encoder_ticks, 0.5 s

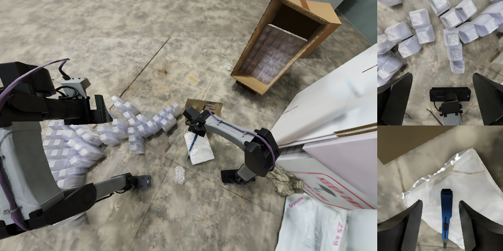R joints 41 108 76 -50 13 68, 276 -78 57, 25 -8 -96, -45 -89 -5, 52. L joints 11 85 110 -88 6 10, 272 351 319, 47 -2 -88, -1 -100 1, 87. Camera 64 2 742, 36 -4 -93, -6 -100 3
2518,3274,2909,1481,2195,2816,52,2176,3015,3299,1051,2116,2159,87

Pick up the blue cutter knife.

2523,3275,2896,1497,2206,2827,52,2176,3015,3299,1051,2116,2159,87
